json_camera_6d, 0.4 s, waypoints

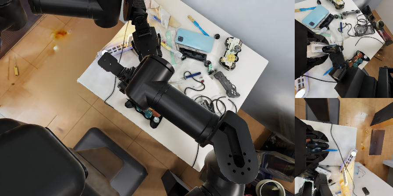R -86 -73 832, -25 -11 96, 58 -81 6, 37. L 17 -148 829, 19 48 86, -96 26 8, 37. Camera 865, 0 -20 -98
{"right": {"position": [-0.086, -0.073, 0.832], "rotation": [-0.771, -0.577, -0.270, 0.584, -0.809, 0.061], "gripper": 0.037}, "left": {"position": [0.017, -0.148, 0.829], "rotation": [0.183, 0.841, -0.509, -0.964, 0.255, 0.075], "gripper": 0.037}}

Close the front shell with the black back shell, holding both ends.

{"right": {"position": [-0.069, -0.014, 0.815], "rotation": [-0.931, -0.179, -0.319, 0.148, -0.982, 0.118], "gripper": 0.025}, "left": {"position": [-0.013, -0.126, 0.820], "rotation": [0.564, 0.645, -0.515, -0.751, 0.660, 0.005], "gripper": 0.025}}
